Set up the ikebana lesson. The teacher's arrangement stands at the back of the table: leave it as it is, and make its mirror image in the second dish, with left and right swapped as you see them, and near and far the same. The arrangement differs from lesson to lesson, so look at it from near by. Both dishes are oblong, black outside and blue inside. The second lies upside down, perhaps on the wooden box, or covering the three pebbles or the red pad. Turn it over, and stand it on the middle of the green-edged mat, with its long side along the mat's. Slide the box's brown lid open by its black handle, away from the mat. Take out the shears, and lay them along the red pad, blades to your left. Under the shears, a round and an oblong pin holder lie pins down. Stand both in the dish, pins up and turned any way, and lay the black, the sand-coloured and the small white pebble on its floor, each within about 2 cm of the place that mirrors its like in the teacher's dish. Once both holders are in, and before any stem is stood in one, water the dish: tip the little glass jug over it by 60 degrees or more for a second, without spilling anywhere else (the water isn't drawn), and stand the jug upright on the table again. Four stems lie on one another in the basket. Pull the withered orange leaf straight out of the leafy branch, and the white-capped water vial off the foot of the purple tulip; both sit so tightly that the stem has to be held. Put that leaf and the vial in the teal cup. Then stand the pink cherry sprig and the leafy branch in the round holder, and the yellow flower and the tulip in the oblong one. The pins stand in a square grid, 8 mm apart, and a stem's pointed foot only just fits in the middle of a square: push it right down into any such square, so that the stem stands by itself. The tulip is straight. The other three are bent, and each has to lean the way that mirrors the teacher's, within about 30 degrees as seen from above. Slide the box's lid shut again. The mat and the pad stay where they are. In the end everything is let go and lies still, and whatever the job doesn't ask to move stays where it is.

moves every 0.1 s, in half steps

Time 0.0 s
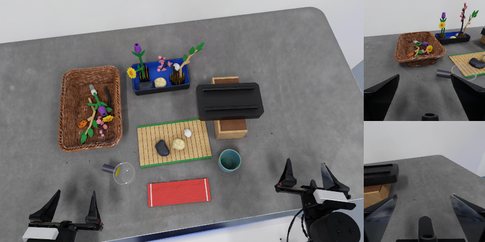C570 R582655280511522597599505488088 L432659260504527596600503495089

L525504517490504502460
L551510533482508505460
L557492543484506506474
L537472538497500501493
L539478539496502500500
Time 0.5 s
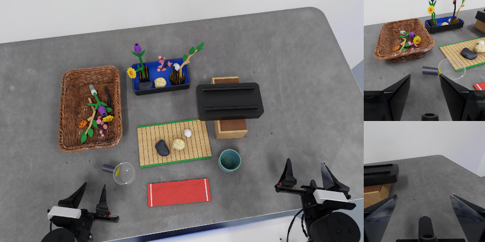C570 R582655280511522597599505488088 L443664266509544590599506487050

L551490542488506503500
L562490550483508503500
L543488539490504502500
L544492537488504501500
L553498541483506503500
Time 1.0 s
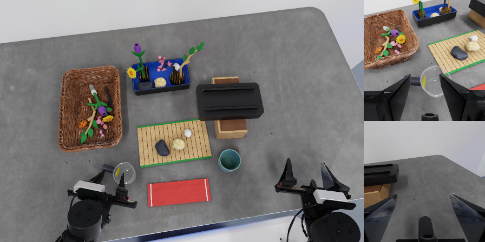C570 R582655280511522597599505488088 L455665274513557581598508480050

L564500547480508504500
L544500532486504502500
L544500532486504502500
L555502538480506504500
L565504545478508505500
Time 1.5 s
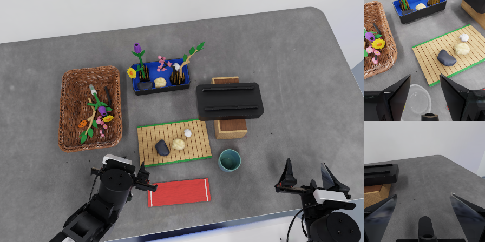C570 R582655280511522597599505488088 L468667283515570570596508473050

L546504529483506503500
L546506529483506503500
L556508536479508503500
L567508541476510504500
L547506527481508502500
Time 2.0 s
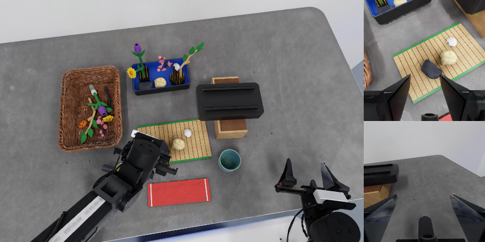C570 R582655280511522597599505488088 L480668290516579558594506466050

L545508526483508503500
L554510535478508505500
L563510539478510505500
L546510524480508504500
L538510518482506505500
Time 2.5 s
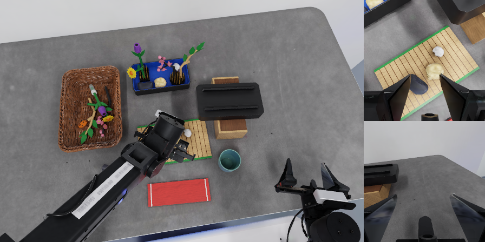C570 R582655280511522597599505488088 L492670298517588544591503459050

L535508519485506504500
L533508518487506505500
L526508515488504503500
L521508512490504502500
L520508510492504503500
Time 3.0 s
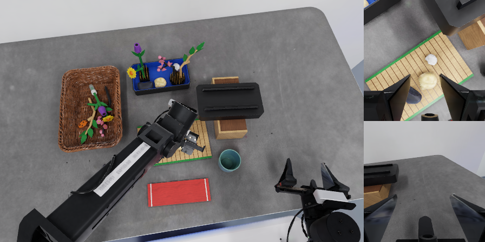C570 R582655280511522597599505488088 L499671302516592535590501456050

L518506509493504501500
L515506510493502501500
L515506510493502501500
L514506509495502502500
L511506505
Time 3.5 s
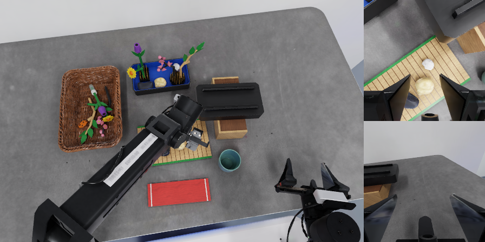C570 R582655280511522597599505488088 L501671304516594532589500455050

L507506503
L505504503
L505504503
L505504503
L502504501
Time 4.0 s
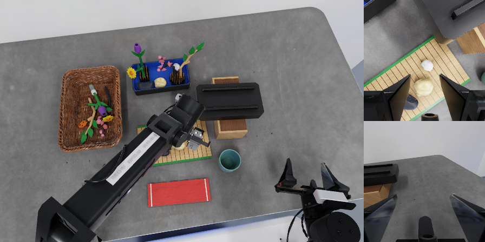C570 R582655280511522597599505488088 L502672304515594531589500455050

hold
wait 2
L512524508
L520548514500502500500
L519556516
L514546518
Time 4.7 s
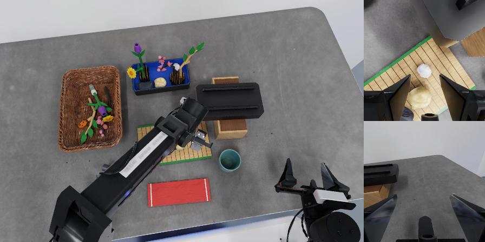C570 R582655280511522597599505488088 L505681306515594529589500454050

L510530516
L506522514
L504512511
L501504507
L498502504500500500460
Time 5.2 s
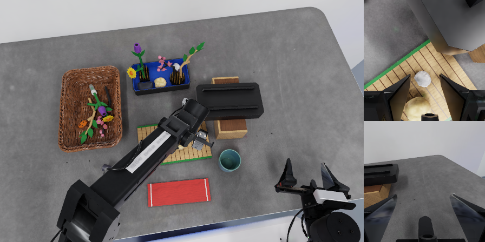C570 R582655280511522597599505488088 L506684308516594530588500453043

L498502504500500500460
L496502503502500501464
L496502503502500501473
L496502503502500501473
L497502501500500500473
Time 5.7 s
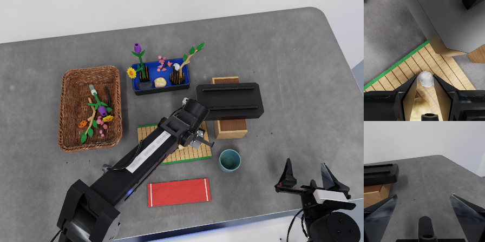C570 R582655280511522597599505488088 L507684308517594530588499453028

L496488500
L496476500
L496450498
L503428499
L503446499
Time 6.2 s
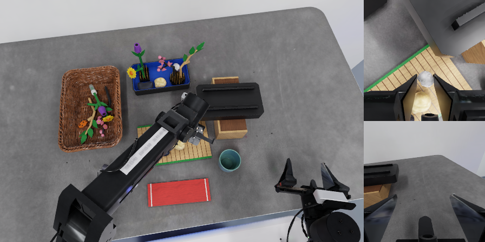C570 R582655280511522597599505488088 L506676309517594530588499453028

L502478496
L501496494
L502496496
L504496497
L504496497
L503496499
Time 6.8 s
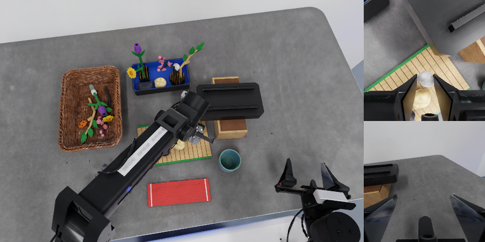C570 R582655280511522597599505488088 L506675308516594530588499453028

L503496499
L503496499
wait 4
L482500524
L461504548
L450510558
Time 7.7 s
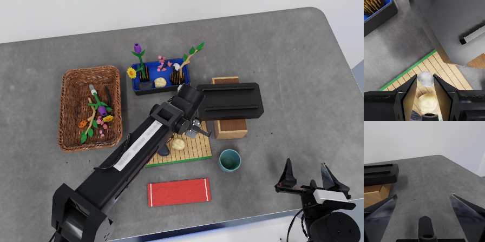C570 R582655280511522597599505488088 L502674314517593531589500454028

L449516555
L457514552
L460514550497504501490
L474512527
L477520520
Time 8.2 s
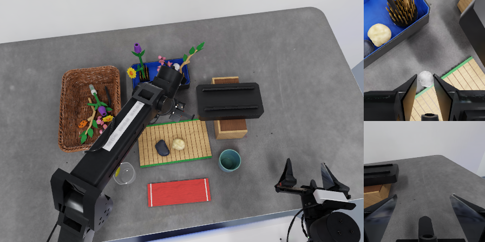C570 R582655280511522597599505488088 L492675326516594532589501454028

L483526521
L485530522
L483524516
L492524507
L502526501
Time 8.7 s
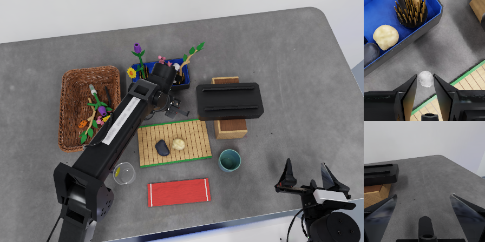C570 R582655280511522597599505488088 L488679330516594531589501454028

L504528500
L504528497
L504526500
L504524500
L504522500
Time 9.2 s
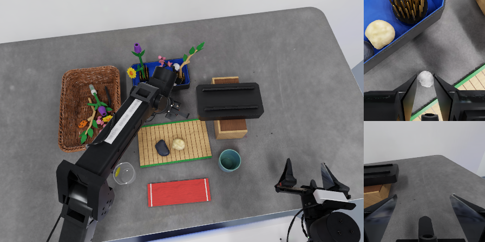C570 R582655280511522597599505488088 L488683330516594531589500454028

L503518499
L504512500
L504512500
L503510499
L503510499
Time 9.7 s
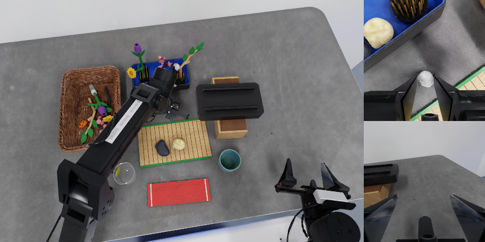C570 R582655280511522597599505488088 L488684330516594531589500454028

L505510498
L503508499
L501506498
hold
hold
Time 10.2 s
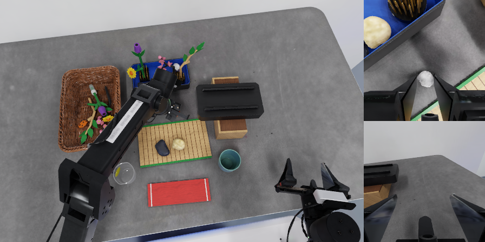C570 R582655280511522597599505488088 L489685330516594530588500453028

hold
hold
L500500500500500500514
L500500500502500501507
L500500500502500501505
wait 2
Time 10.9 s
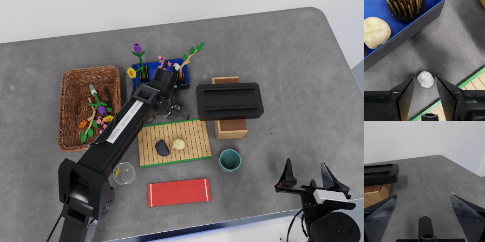C570 R582655280511522597599505488088 L489685330516594531588500453035

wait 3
L494472490
L488442479
L500438458493504505528
L513454442487508509528
L515480441481510511516
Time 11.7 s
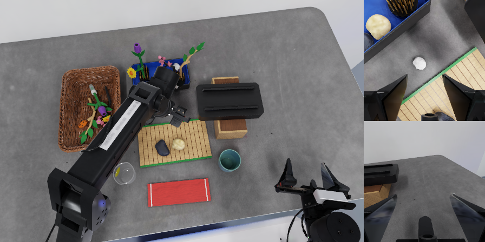C570 R582655280511522597599505488088 L490676321514596525587501450061

L516486439481510511500
L516486434480510513500
L515490432480512515500
L513492455487508509500
L508498461488506507500
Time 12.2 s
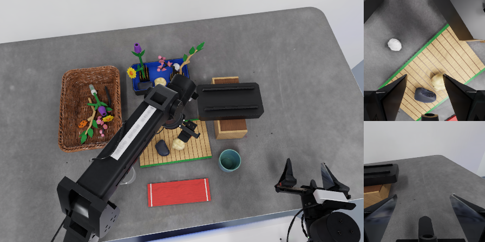C570 R582655280511522597599505488088 L494673309508599512582500443062

L505498467489504508500
L508496466489504508500
L508496470490504506500
L505498476491504505500
L502498481493502505500
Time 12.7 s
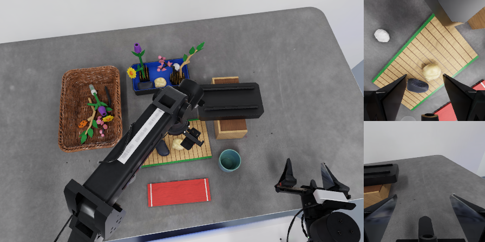C570 R582655280511522597599505488088 L496672302503600504580500439062

L502498483494502504500
L502498483494502504500
L503498484494502504500
L503498484496502505500
L501500489
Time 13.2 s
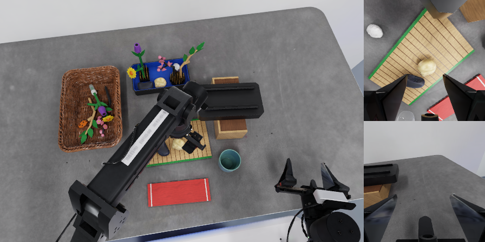C570 R582655280511522597599505488088 L497671298501600501578500438062

L498500495
hold
hold
hold
hold
L499514497500486500500
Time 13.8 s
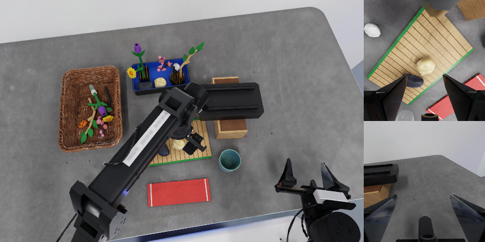C570 R582655280511522597599505488088 L497672297500600500579500438062

L503530495501472498500
L506538501502474496500
L509536504504482497500
L507534503504490497500
L507532503
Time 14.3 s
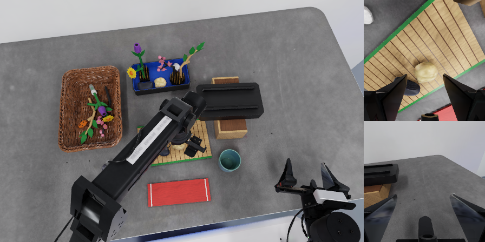C570 R582655280511522597599505488088 L497681296499600499587500450062

L506524505
L505518504
L505510503
L505502503
L504500502501500498460
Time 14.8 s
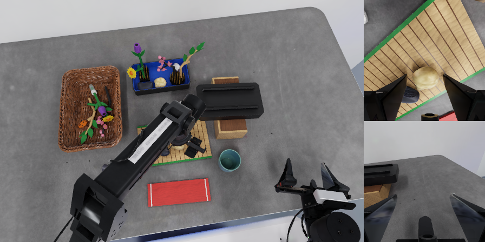C570 R582655280511522597599505488088 L497684297500600500587500451055

L504500502500500500460
L504500500500502500460
L502500501500500500460
L500502500500500500460
L500502500500500500460
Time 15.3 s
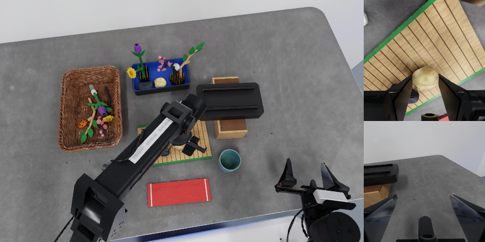C570 R582655280511522597599505488088 L497684297500600501587500451042

L501488498
L500474500
L498450499
L497434496
L497454496
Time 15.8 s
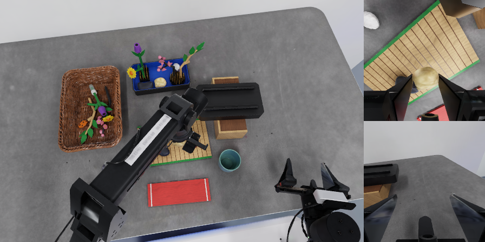C570 R582655280511522597599505488088 L498676298501600501587500451042

L496480494
L497498496
hold
L500496500
L501496498
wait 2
R517480530 L518472482
R532458558 L535448464
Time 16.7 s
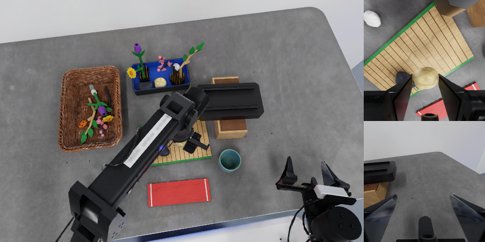C570 R585655282512527596599505486088 L499672296501600501587500451042

R532436567509498500500 L552458447
R524434560512494497500 L554484444
R522450551508496497500 L549502450
R512468530505498498500 L549504450
R504482511 L550500451
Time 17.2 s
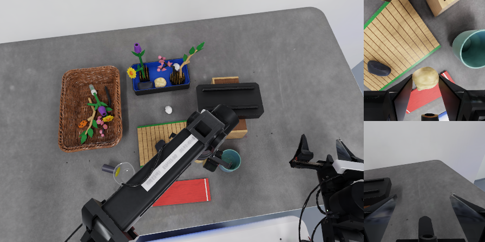C570 R590645293511523597599506487088 L512668282500600500587500450042

R501492503 L550498455
R501494503 L553498455501498498490
R501496503 L551502454
L548506452
R500496500 L548514452
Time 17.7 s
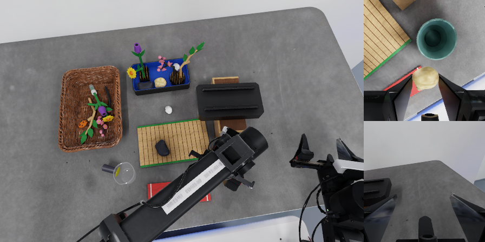C570 R590645293511522597599505487088 L525668271501600501587499450042

R500496500 L550522451
L540524464
L522536482
L511546496
L508546502
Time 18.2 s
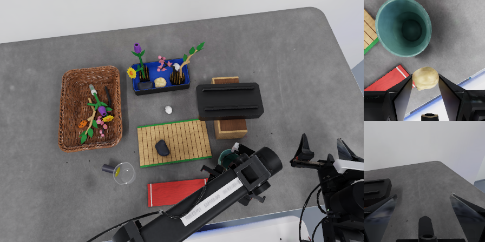C570 R590645293511522597599505488088 L532676263500600500587500450042

L511536501
L508520502
L505516503
L503518504
L501520503
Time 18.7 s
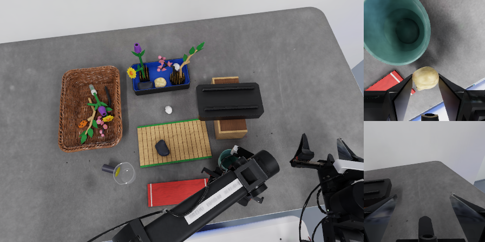C570 R590645293511522597599505488088 L533681263500600500587500451042

L503518504
L502516505
L502516505
L501518503
L501514503
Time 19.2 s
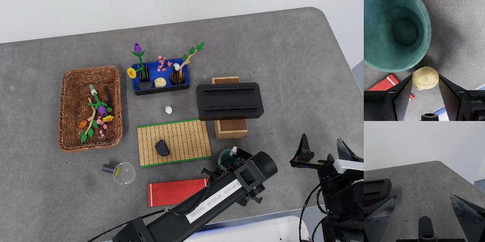C570 R590645293511522597599505488088 L533684263501600500587499451042

L499508502
L499506502
L499504502
L501502503
L501502503
L500502504
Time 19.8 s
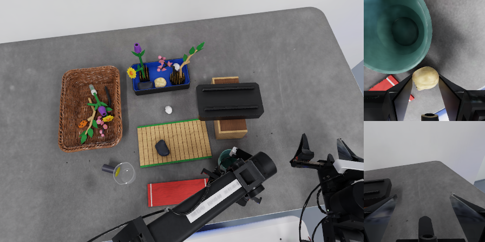C570 R590645293511522597599505488088 L533685263501600501587500451042

hold
hold
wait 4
L500500500498500499514
L500500500498500499507
L501500498498500499505
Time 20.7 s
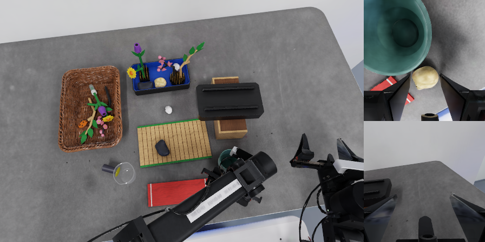C570 R590645293511522597599505488088 L533685264501600501587500451050

hold
hold
hold
hold
hold
L498470499
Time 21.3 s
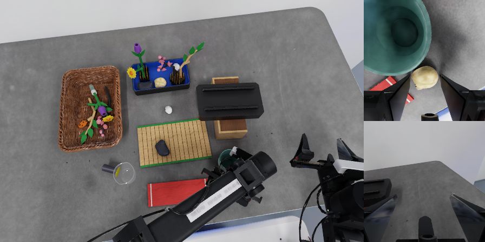C570 R590645293511522597599505488088 L533684263501600500587499451050

L496438498
L472442513501510503525
L447462528501518503525
L443478535501518503515
L446486538502520501500
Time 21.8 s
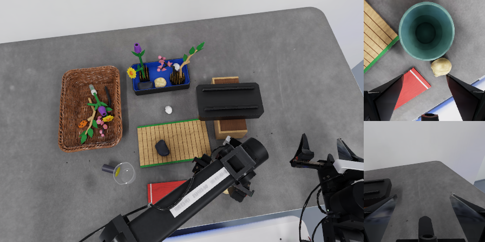C570 R590645293511522597599505488088 L525675269500600500583500444074

L443490539503524499500
L441490540503526499500
L458490535503520499500
L459490534503520499500
L450492534503524499500
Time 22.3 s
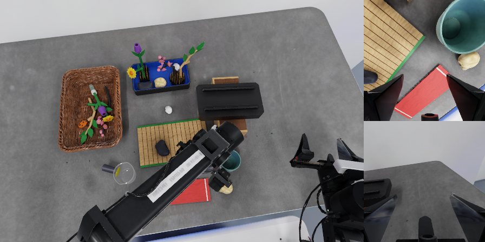C570 R590645293511522597599505488088 L512674277500600499573500432074

L440490542503526499500
L455490534503520499500
L457490530503522499500
L451490532503524499500
L442490541503524499500
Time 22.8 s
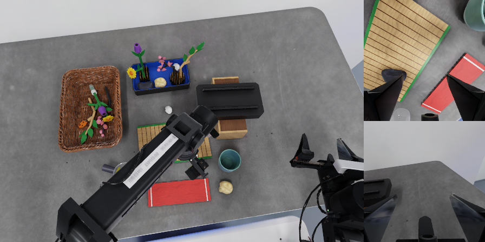C570 R590645293511522597599505488088 L500673284499600500562501422074

L455492534501520498500
L464492525501518498500
L471492519501518498500
L472490516501516498500
L475492515500512500500
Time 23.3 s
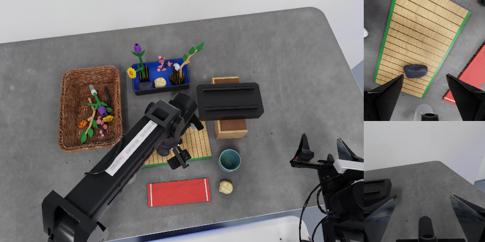C570 R590645293511522597599505488088 L490672292500600501552501415074

L481492511500510500500
L488494507500508500500
L488496507500508500500
L488498507500506500500
L486498506500506500500
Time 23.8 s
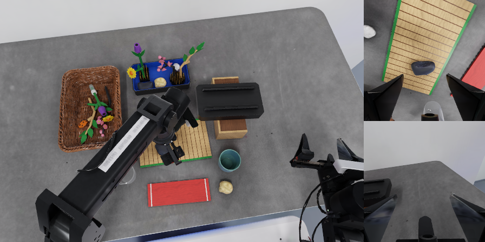C570 R590645293511522597599505488088 L486671294500600501547501412074

L488498507500506500500
L491498505
L496498500
hold
hold
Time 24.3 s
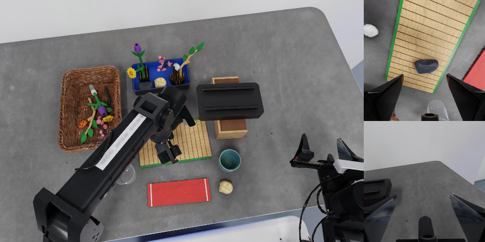C570 R590645293511522597599505488088 L484671295500600501545501411074

hold
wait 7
L503526499
L505554498498496499500
L508560502
L508554506
